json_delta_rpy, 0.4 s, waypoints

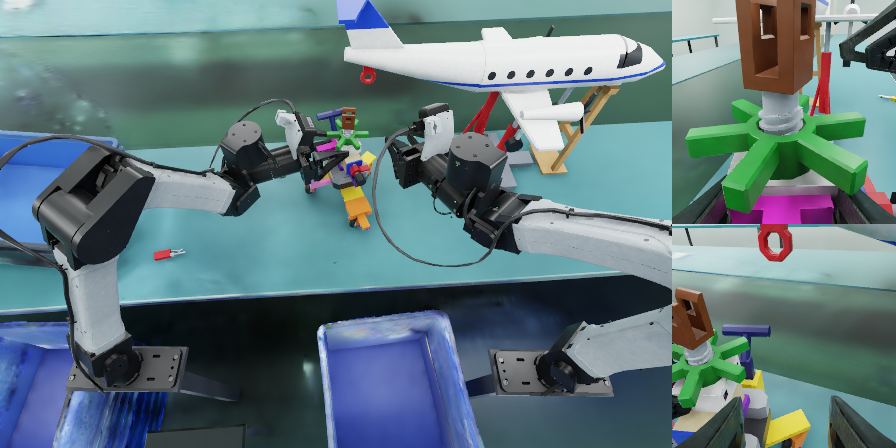R 371 -114 229, 87 47 -18, 47 -88 -5, 43. L 400 2 179, 36 -93 0, -93 -36 -1, 48. Camera -85 -3 714, 49 1 -87, 1 -100 -1

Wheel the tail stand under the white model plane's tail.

{"right": {"position": {"x": 0.0, "y": 0.0, "z": 0.1}, "rotation": {"roll": 0.1, "pitch": -0.1, "yaw": 0.0}}, "left": {"position": {"x": 45.1, "y": -23.9, "z": 0.0}, "rotation": {"roll": -0.3, "pitch": -0.3, "yaw": 5.4}, "grip": 0.37}}
